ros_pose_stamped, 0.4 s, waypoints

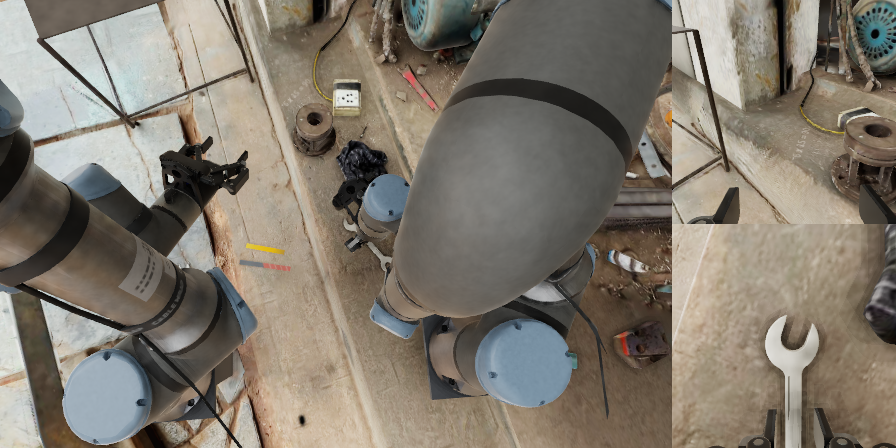R 263 -124 27, 0 -1 -100, 59 -81 0, 29. L 450 174 158, 83 -42 -37, -45 -89 0, 81. Camera 78 -3 909, 24 -5 -97, -7 -100 4
right_pose: {position: {x: 0.2626, y: -0.1236, z: 0.0268}, orientation: {x: 0.951, y: 0.308, z: -0.001, w: 0.003}}
right_gripper: {position: 0.0285}
left_pose: {position: {x: 0.4498, y: 0.1735, z: 0.1577}, orientation: {x: 0.806, y: -0.192, z: 0.544, w: 0.129}}
left_gripper: {position: 0.0810}

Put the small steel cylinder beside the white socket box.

right_pose: {position: {x: 0.2963, y: -0.1350, z: 0.0914}, orientation: {x: 0.969, y: 0.242, z: 0.034, w: 0.020}}
right_gripper: {position: 0.0282}
left_pose: {position: {x: 0.4496, y: 0.1734, z: 0.1578}, orientation: {x: 0.806, y: -0.192, z: 0.545, w: 0.128}}
left_gripper: {position: 0.0809}
